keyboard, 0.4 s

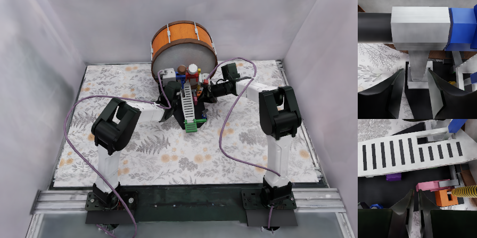R 82 787 577, -88 47 9, 4 -12 99, 5. L -67 776 623, -10 35 93, 99 0 11, 35. Camera 853, -2 86 51, 100 2 0

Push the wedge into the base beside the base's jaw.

R> d10 r9 s1 x1 L> d1 r6 s12
